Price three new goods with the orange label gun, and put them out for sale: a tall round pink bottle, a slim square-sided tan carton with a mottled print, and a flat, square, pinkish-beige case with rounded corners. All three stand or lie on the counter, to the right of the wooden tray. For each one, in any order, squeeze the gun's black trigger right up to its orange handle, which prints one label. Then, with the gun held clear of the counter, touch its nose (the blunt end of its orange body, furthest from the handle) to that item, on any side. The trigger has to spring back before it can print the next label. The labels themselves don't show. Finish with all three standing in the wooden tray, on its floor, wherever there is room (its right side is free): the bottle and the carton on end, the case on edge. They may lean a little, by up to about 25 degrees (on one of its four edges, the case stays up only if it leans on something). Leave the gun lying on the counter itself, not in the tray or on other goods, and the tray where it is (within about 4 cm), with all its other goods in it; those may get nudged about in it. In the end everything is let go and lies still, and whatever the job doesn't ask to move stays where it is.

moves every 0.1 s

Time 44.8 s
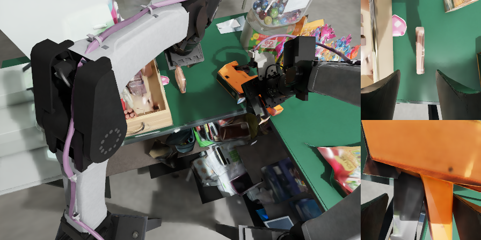C563 R559638334476586545588500547087 L496613353481583553595503530050

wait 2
R501500499500498500500 L499509502
R501500497500497500500 L498517505
R501501496500495500500 L498526508
R501501495500494501500 L496534504497499501500
R500500496500494501500 L493537501495499502500
R501499496500495501500 L491532501496499502500
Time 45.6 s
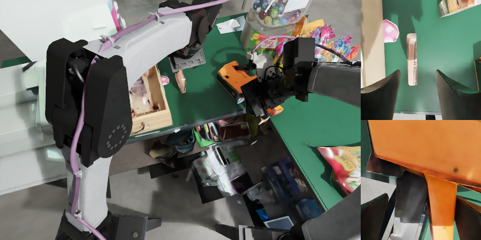C563 R558638333474586544586500551087 L498620357482582554595501530050

R502499496499496501500 L491522500497499501500
R502499496499497501500 L491519500497500501500
R502499497 L491519500
R503499497500498501500 L491521500497500501500
R503499497 L491523498496500502500
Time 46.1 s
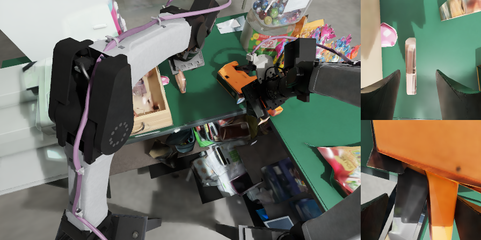C563 R558638332472586543584501554087 L497623358482582555595500531050

R502500498 L492520498496500502500
R501500498 L492520498496500501500
R502501498 L492519499497500501500
R502501498 L492516498
R502501498 L492515497497501501500
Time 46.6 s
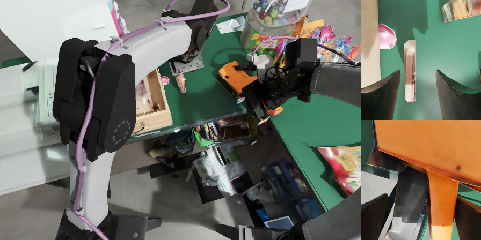C563 R558638332472586543584501554087 L497626359482582554595501531050

R502500499 L492514496497501501500
L492513496496501501500
L492512496496500501500
L493511496497500501500
L494511496497500501500
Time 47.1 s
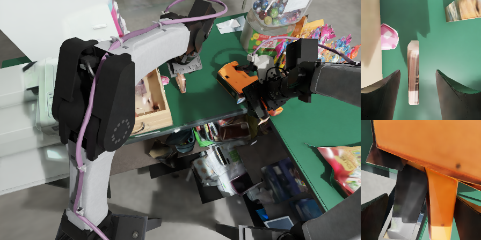C563 R559638332472586542584501554087 L496627359481582553595502531050

L497507497
L500503499
hold
hold
hold
hold
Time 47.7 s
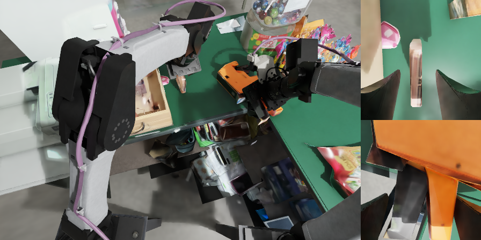C563 R559638332472586542584501554087 L495629358481583552595503531050

R502500502500498500460 L500500500500500500460
R503500503500496500460 L500500500500500500460
R505500505500494500460 L500500500500500500468
R506500508501492501460 L500500500500500500486
R504500511501494500460 L500500500500500500487
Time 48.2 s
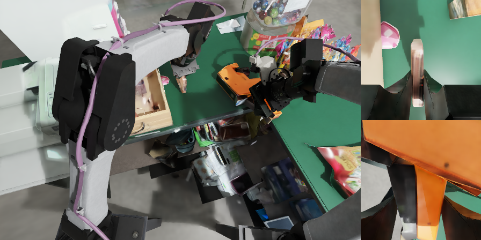C563 R561638330470587539582502558056 L495629358481583552595503530014

R502500513502496501460 L500500500500500500487
R499500512502497501490 L500492500
R498500511502498501490 L500484500
R497497511506498495490 L501473502500502500490
R495493510510498488490 L503462506502504499490
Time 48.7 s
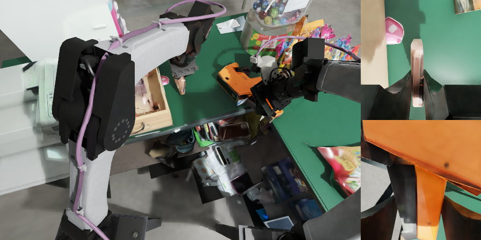C563 R562638332472586541580498559056 L495627356480585549595505529014

R494489505515499479490 L506460511504511496490
R490483496517499471490 L506463511504516495490
R492482492518501467490 L506463509504520494490
R497481491520503465490 L508456509505523493490
R502481488521505464490 L509451508506524493490
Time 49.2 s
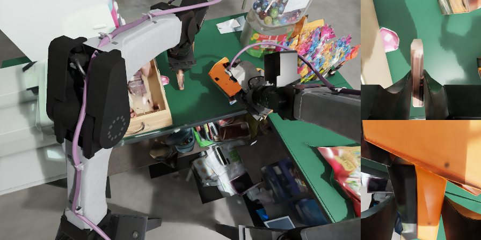C563 R555633332496577563570457557056 L495624359493587549599502511014

R504480485522507463490 L510448507506525493490
R505479482524508464490 L511446509507525492490
R507477480525509465490 L512444510508525491490
R510459477528512470490 L512443509508525491490
R511441476532514475490 L511442506507525492490
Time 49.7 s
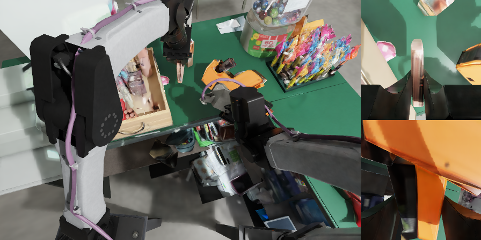C563 R551626327520548586546418535056 L496617361512587548598496483014

R509439485532511481490 L512443506507526492490
R507447493528507485490 L513446507508526491490
R507472497515500486490 L512453507507526492490
R504494500506494485490 L511460505505526493490
R498507505501488486490 L511470505504522494490
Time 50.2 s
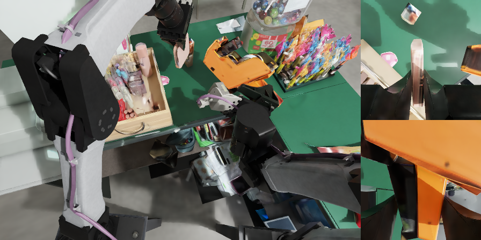C563 R551610328522514597532406507056 L498602364532584545589490456014

R494510511500484488490 L511478503503518494490
R492509514501481490490 L510484501503512495490
R489508516503480492490 L508485501503508496490
R488507513502482494490 L506484500503505497490
R488506510501485495490 L505485501503503497490
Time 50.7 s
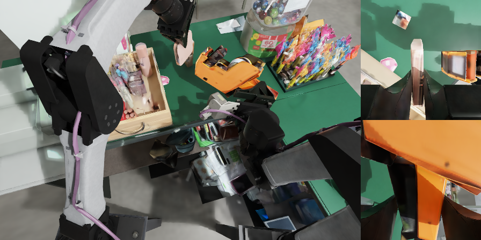C563 R549614333502512599518402512056 L500601364538583541583488446014

R491501505502491498490 L504486500502502497490
R495498502503495500490 L504486500502502497490
R498497500503499501490 L503488501502501497490
R501497499502500502490 L502493501
R502497499502501502490 L501497500
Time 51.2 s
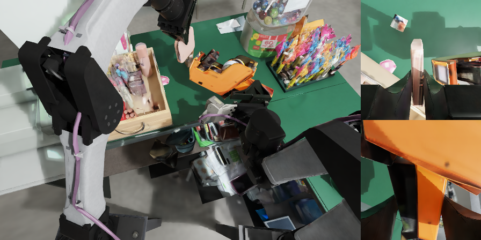C563 R546615334495512599514402513056 L501598364541581541582487445014

R502497499502502502490 L500497500
R503497499502502502490 L500497500
R503499499 L500497500
R502501499 L500497500
R502501499 L500497500
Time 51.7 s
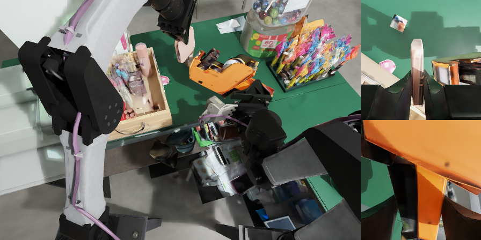C563 R546614334494511599515402511056 L501598364541581541582486444014

L500497500
L500498500
L500498500
L500498500
L500498500
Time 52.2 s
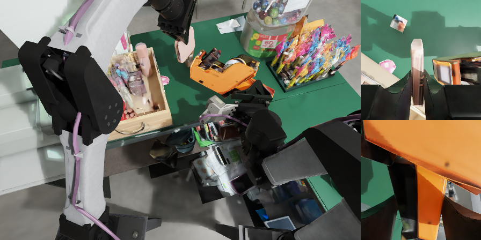C563 R547614334495511599516402511056 L501598364541581541582486444014

L500498500
L500498500
R496500502 L496498495500498501490
R493499504 L493498491499497502490
R488499507 L491499487497496502490
R485499510 L490496488498495502490
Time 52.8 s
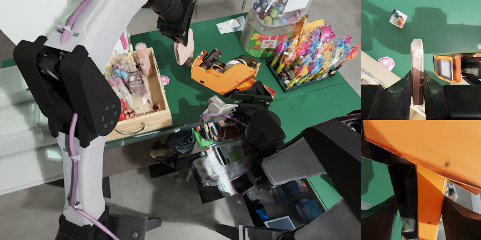C563 R547615334497512599516402512056 L500599362540582540583486446014

R483497511 L491496490499496502490
R483494512 L493497493500497502490
R484493511 L495497496
R484494512 L495498497
R484494511 L496498497
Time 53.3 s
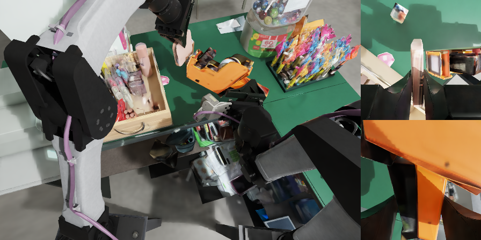C563 R544616336497512599516402512056 L499598361539583541584486448014

R485494511 L496498497
R485494510 L497498498
R487494509 L498498498
R488494508
R490494507
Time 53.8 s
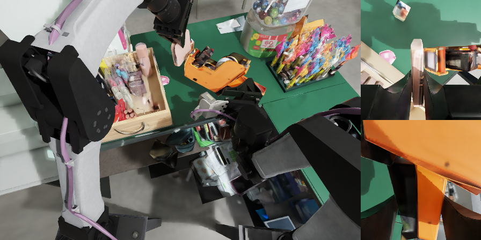C563 R542616337497512599515402512056 L498598360538583542585487449014

R490494507
R490494507
R490494507
R491495505
R495497503
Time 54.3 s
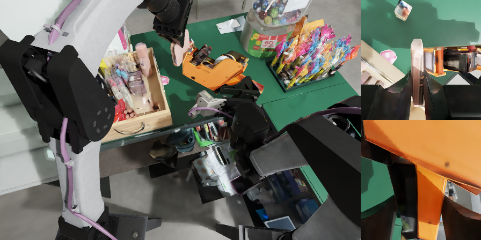C563 R541615338497511599516402512056 L498598361537583542585488449014

R496497502 L502501499
R497497502 L503500499
R497497502 L503500499
R497498501 L503500499
R498498501 L503500499
R498498501 L503500499
R498498501 L503500499
R499498501 L503500499
R499498501 L503500499
R499498500 L502500499
R499498500
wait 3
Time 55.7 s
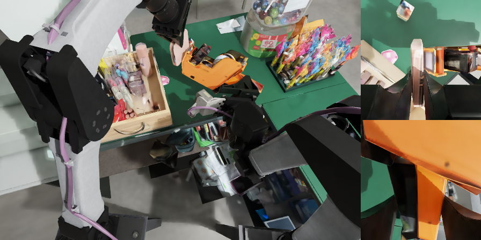C563 R540615339497511599516402511056 L497598361537583542586488450014

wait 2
R506497496
R514496491
R521497484500506501490 L498500498500497500490
R525499477499513502490 L495500497500494501490
R527504474497524504490 L489501495500489503490
R529511471495534504490 L484499496502485505490
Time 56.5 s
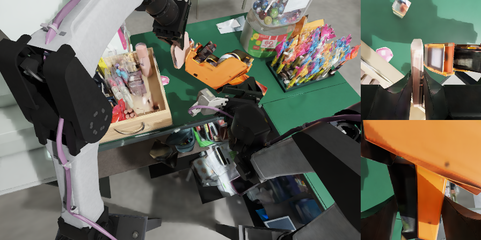C563 R542614335505512599520403511056 L497599359537583541587484453014

R531516471494540504490 L480497496503482506490
R533510475496545505490 L477497496503480508490
R535511481492538509490 L475499495503479508490
R535516483488530513490 L473500496503479509490
R532515491486520519490 L471502495503478509490
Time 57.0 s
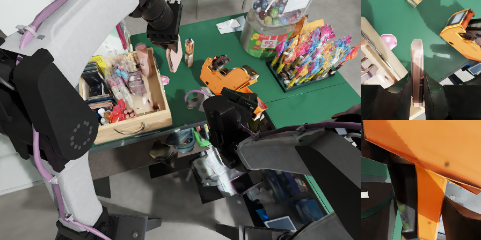C563 R548625329537537585528408527056 L492598355527584547595486471014

R528510504487514525490 L469501495503478509490
R524508511488510530490 L467502494503478509490
R519512510486506532490 L466501494504478509490
R515514508485503533490 L465502494504478510490
R513516507483501533490 L463502494504478510490
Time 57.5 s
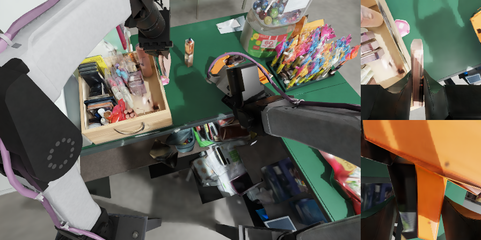C563 R556629333526567570561433541056 L485599350513586550599491491014

R511517504483499534490 L463502495504477510490
R509518503483498534490 L463502494504477510490
R506520503484498532490 L462502494504477510490
R504522501484498531490 L462502494504477510490
R502523497484497529490 L465501497504480509490
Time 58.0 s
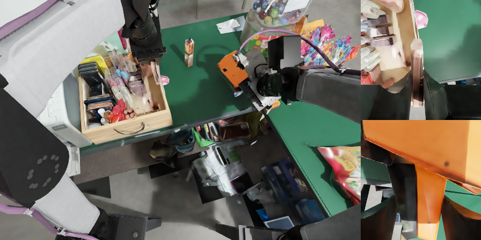C563 R560632337499583556581468549056 L478600346499586551599495510014

R501522495485497528490 L467500499504483509490
R500517495489497523490 L472500501503487508490
R499514494491497518490 L475500502503490508490
R498511492493497512490 L478500502503492508490
R499510492495498508490 L478500501502493508490
